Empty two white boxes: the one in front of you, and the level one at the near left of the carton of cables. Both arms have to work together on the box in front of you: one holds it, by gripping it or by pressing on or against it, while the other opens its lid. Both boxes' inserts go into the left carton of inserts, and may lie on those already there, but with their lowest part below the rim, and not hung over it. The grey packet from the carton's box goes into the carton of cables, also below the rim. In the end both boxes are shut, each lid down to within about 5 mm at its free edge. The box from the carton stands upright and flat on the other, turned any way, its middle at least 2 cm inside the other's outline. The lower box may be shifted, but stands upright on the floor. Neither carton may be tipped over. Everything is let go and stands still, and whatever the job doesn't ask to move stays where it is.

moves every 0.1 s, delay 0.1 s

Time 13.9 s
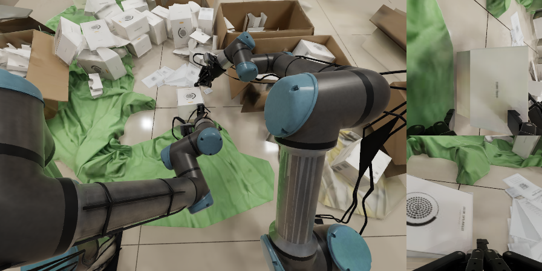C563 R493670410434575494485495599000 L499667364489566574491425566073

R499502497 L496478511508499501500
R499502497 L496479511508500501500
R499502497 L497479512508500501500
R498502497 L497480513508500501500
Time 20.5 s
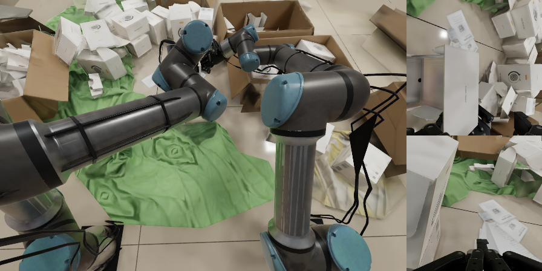C563 R489658427419558497486485598000 L490624410490572569490430571087

R499494508501500503500 L497496509
R500497504 L498499505
R500499502 L499501502
hold
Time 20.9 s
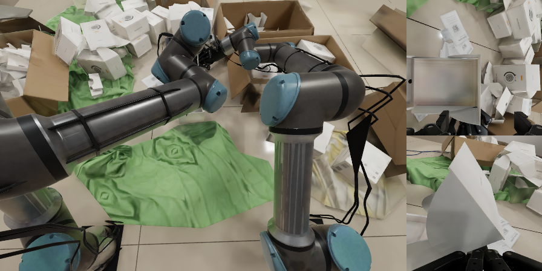C563 R488656430417555498486483597000 L489621413490572569490430571087

L500502500
L500502499
L500502499
L500502499
L500502499
L500502499
L500502499
L500502499
L500502499
hold
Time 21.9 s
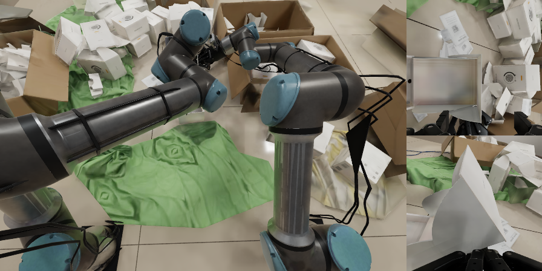C563 R488656430417555498486483598000 L489621413490572569490430571087

hold
hold
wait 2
L500525488496500499500
L496580457486500498500
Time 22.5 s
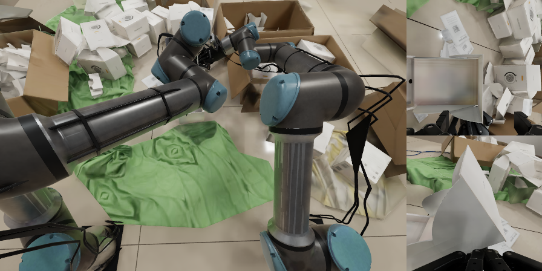C563 R488656430417555498486483598000 L489622413490572569490430571087

L488631423476500497500
L488619428478500497500
L489589443484500498500
L487573447486499498500
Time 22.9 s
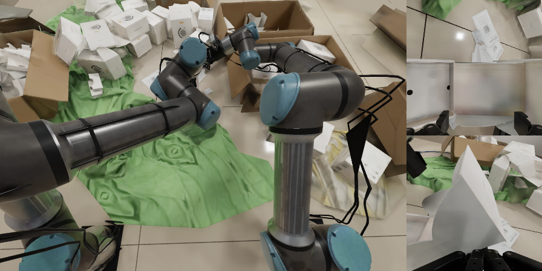C563 R488656430417555498486483598000 L487646400492581558489441580087

L491547464491500499500
L494531475494500499500
L496517485496500499500
L498507493
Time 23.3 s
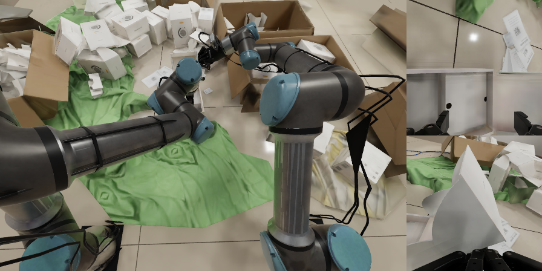C563 R488656430417555498486483598000 L485659391492586551488448585087

L499502497
hold
hold
hold
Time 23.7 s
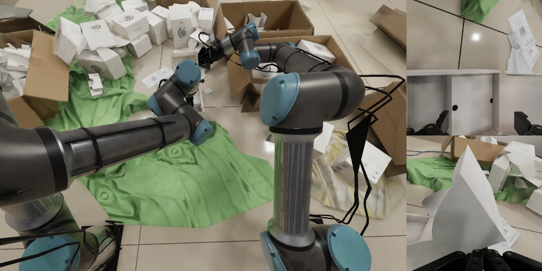C563 R488656430417555498486483598000 L485661389493587549488450586087

L499502503498500500500
L499505507497500500500
L499508510496500499500
L499511512495500499500
L499511512495500499500
L499511511495500500500
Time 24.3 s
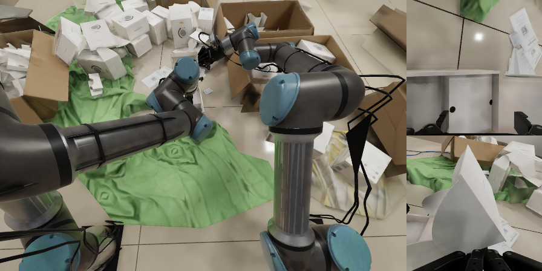C563 R488656430417555498486483598000 L484662391493588547487453587087

L499508508497500500500
L499508507497500500500
L499508507
L499508506497500500500
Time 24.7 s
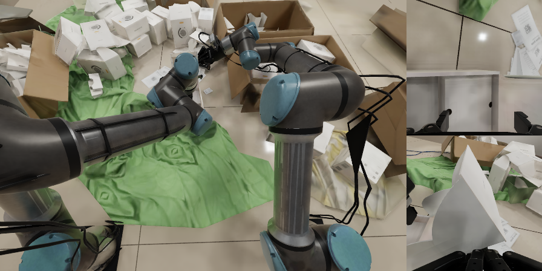C563 R488656430417555498486483598000 L484664393493590544487456589087

L500508506
L500508506
L500508506498500500500
L500507505
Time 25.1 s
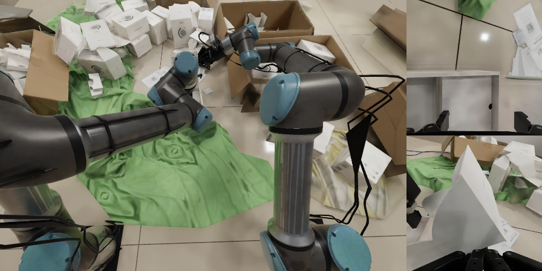C563 R488656430417555498486483598000 L484666395494591542487458590087

L500507505498500500500
L500506504
L500505503
L500505503
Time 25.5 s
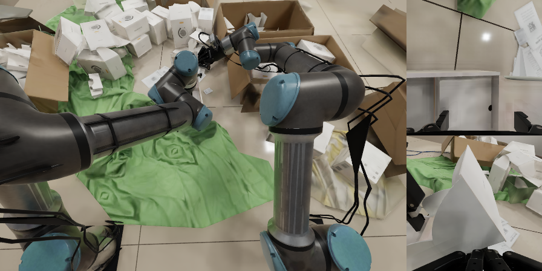C563 R488656430417555498486483598000 L484667396494591541487459590087

L500505502499500500500
L500505502
L500504502
L500504502
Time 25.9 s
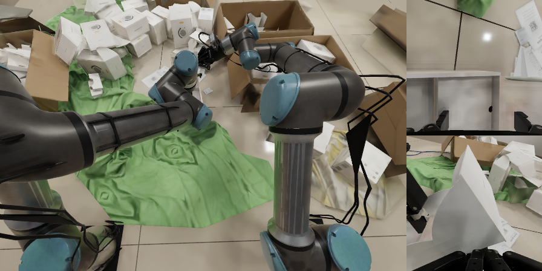C563 R488656430417555498486483598000 L483668396494591540486460590087

L500504502
L501504501499500500500
L501504501
L501504501
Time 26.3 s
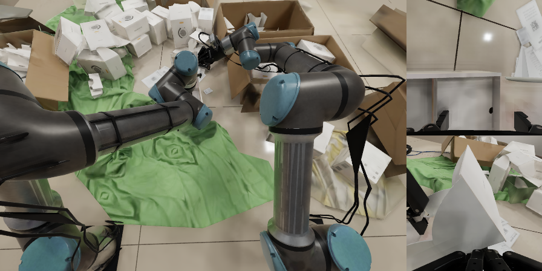C563 R488656430417555498486483598000 L483669397494592540486460591087

L500504501
L500503501
L500503501
hold
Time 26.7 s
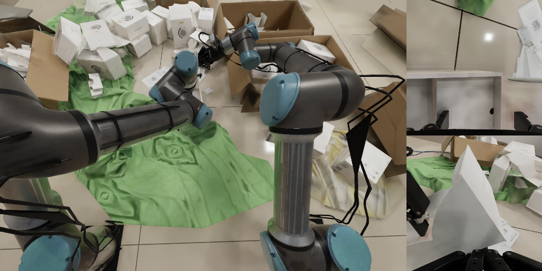C563 R488656430417555498486483598000 L483670397494592539486461591087

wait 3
L501502498497500500500
L501503495495500499500
L502504493493500499500
L502505491491500499500
L502505490491500499500
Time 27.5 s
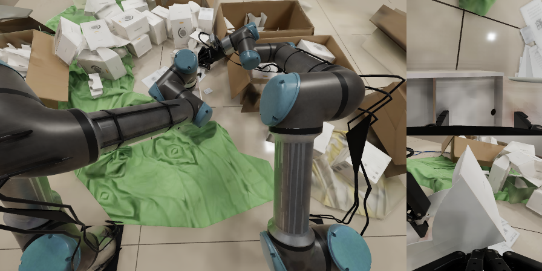C563 R488656430417555498486483598000 L484670396494593536486464592087

L502506490490500499500
L501506490491500499500
L501506490492500499500
L501506490493500499500
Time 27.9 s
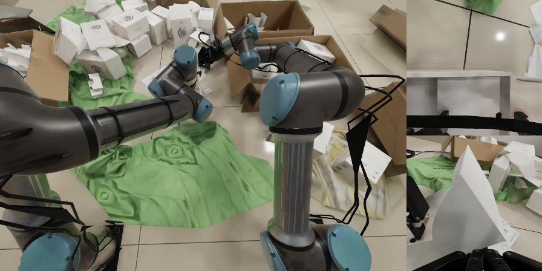C563 R488656430417555498486483598000 L484671394496596529486471595087

L501507490493500499500
L501505492495500500500
L501506493494500500500
L501506493494500499500
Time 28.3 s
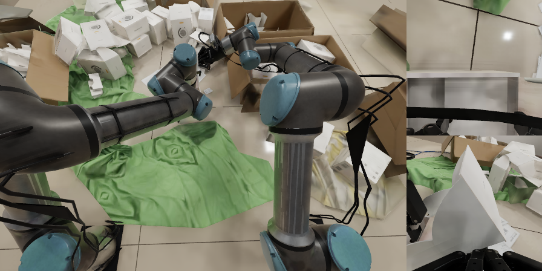C563 R488656430417555498486483598000 L484672392496597523485476596087

L501506494493500499500
L501506494495500499500
L501505494496500500500
L501504495
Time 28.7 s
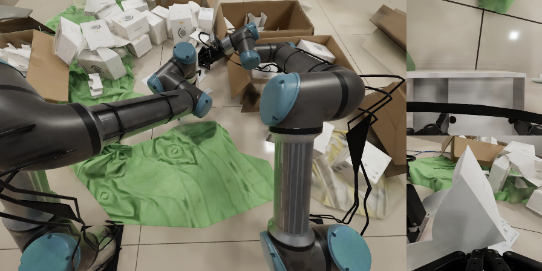C563 R488656430417555498486483598000 L484673391497598518485481597087

L502499494504500501500
L502497492509500502500
L502497492513500502500
L502496493515500502500
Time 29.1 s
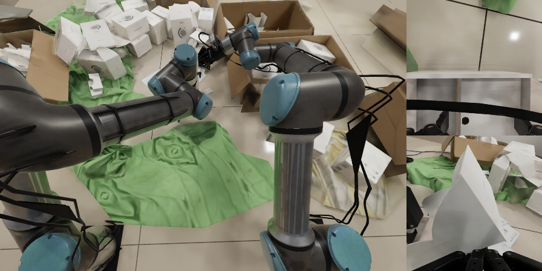C563 R488656430417555498486483598000 L484674389496598520485480597087

L501497495513500502500
L501499498511500501500
L500500500510500501500
L500501501509500501500
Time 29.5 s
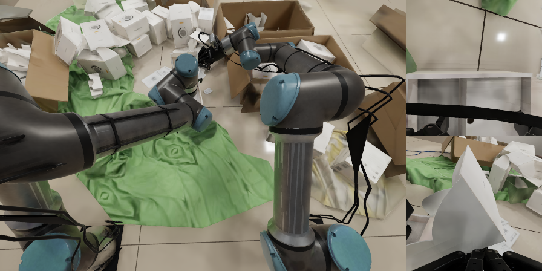C563 R488656430417555498486483598000 L485674388495595530485469594087

L500500501507500501500
L500500501505500501500
L501499500503500501500
hold
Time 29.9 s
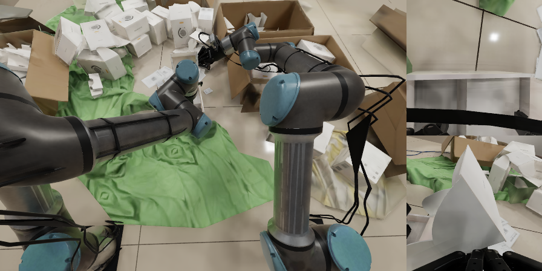C563 R488656430417555498486483598000 L484674388494593536486464592087

hold
hold
hold
hold
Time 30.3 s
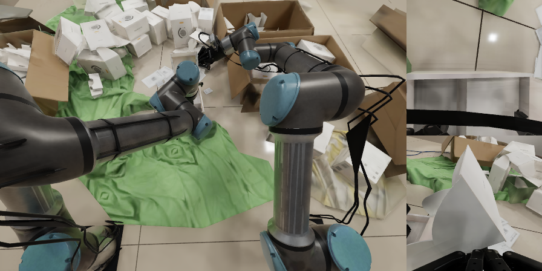C563 R488656430417555498486483598000 L485674388494593537486463592087

hold
L500499501500500499482
L500500502500500499482
L499500502500500500482
hold
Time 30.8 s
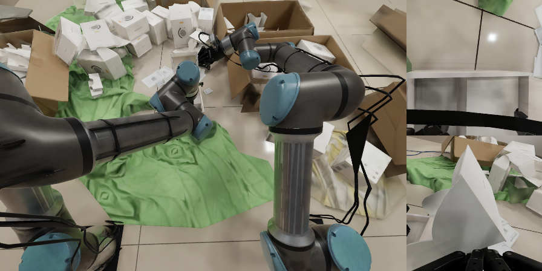C563 R488656430417555498486483598000 L485674388494593537486462592080

hold
hold
hold
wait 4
L501499499500500499518
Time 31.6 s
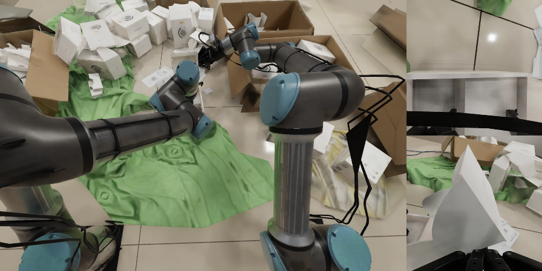C563 R488656430417555498486483598000 L485674389494593537486462592069

L501497498500500499518
L502484493500500499518
L502472488500500500517
L501461495508500501500
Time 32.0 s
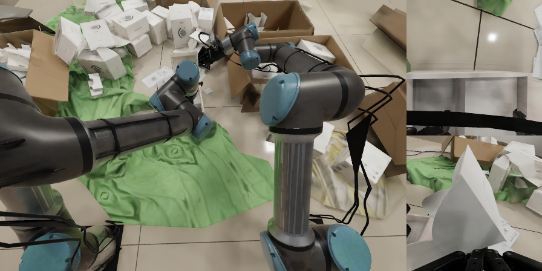C563 R488656430417555498486483598000 L485673389494593537486463592086

L500454504516500502500
L499462507515500502500
L499473507513500502500
L500483504508500501500
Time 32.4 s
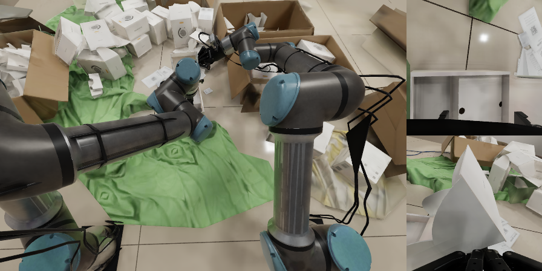C563 R488656430417555498486483598000 L485665388493590543486456589087

L500491502504500500500
L500495501
L500496500
L500497499
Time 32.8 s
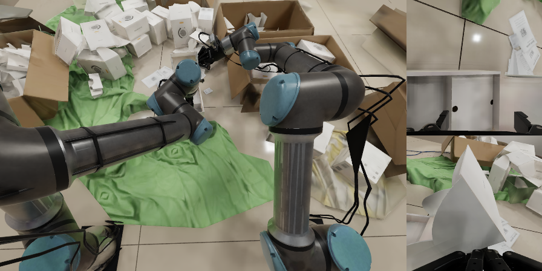C563 R488656430417555498486483598000 L484661390492587549487451586087

L500498499
L500498499
L500498499
L500498499
L501498499
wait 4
L500503504499500500500
L499506507497500500500
L498509510496500500500
L498512512495500500500
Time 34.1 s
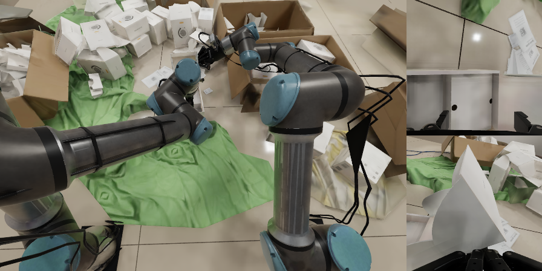C563 R488656430417555498486483598000 L485661390492587549486451586087

L498512512495500500500
L498512511495500499500
L498509509496500499500
L498509508496500499500
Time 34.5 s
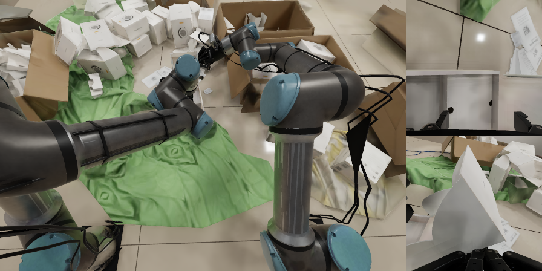C563 R488656430417555498486483598000 L484663392493589545486454588087

L498509507497500500500
L498509507
L498509506497500500500
L499508506
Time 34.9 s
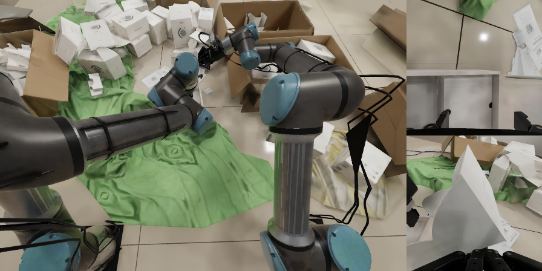C563 R488656430417555498486483598000 L484665394493590543486456589087

L499508506
L499507505498500500500
L499507505
L499506504498500500500
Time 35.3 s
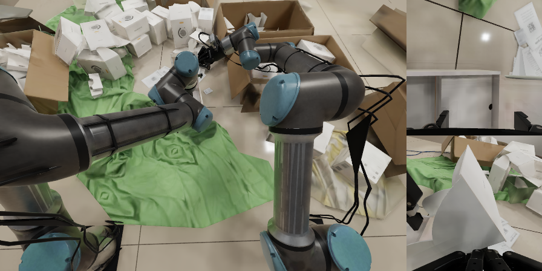C563 R488656430417555498486483598000 L484666395494591541486458590087

L499505504
L499505503
L499505503
L499506502
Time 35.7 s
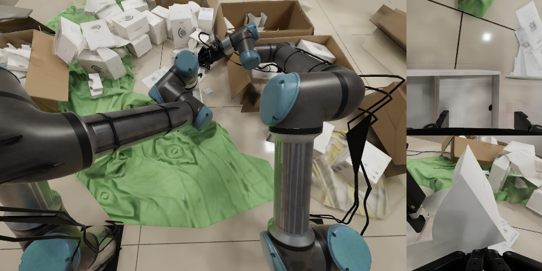C563 R488656430417555498486483598000 L484667396494591540486459590087

L499506502
L499506502499500500500
L499505502
L499505503
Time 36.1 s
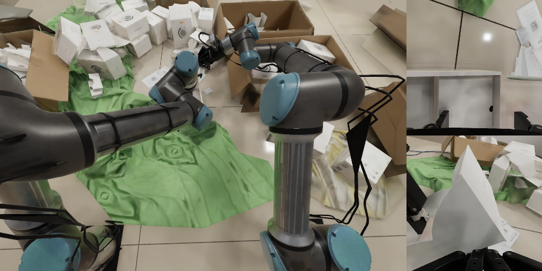C563 R488656430417555498486483598000 L484668396494591540486459590087

L499505503
L499506503499500500500
L499506502
L499505502
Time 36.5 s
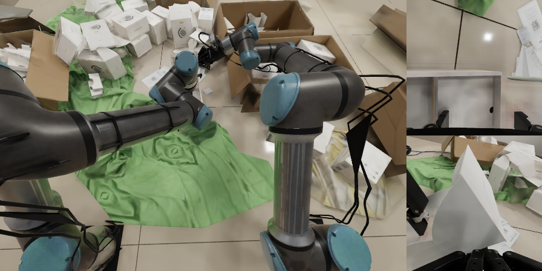C563 R488656430417555498486483598000 L484669397494592539486460591087

L499504502
L500503501
L500502501
L500502501
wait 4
L499502497497500500500
L500503495494500500500
L500504492492500499500
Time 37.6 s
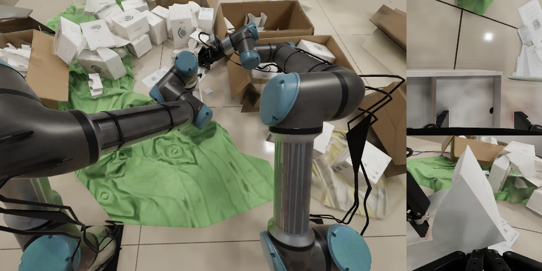C563 R488656430417555498486483598000 L484670397494592539486461591087

L500505491491500499500
L501506490491500499500
L501506490490500499500
L501506490491500499500
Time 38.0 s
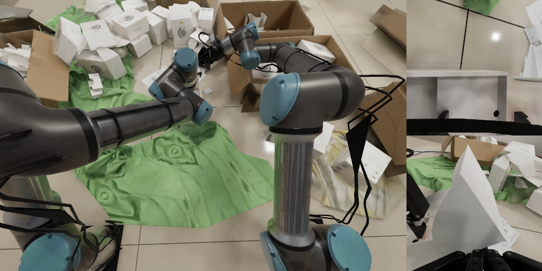C563 R488656430417555498486483598000 L484671395495594532485467593087

L501506490492500499500
L500506490492500499500
L500507490493500499500
L500505493495500500500
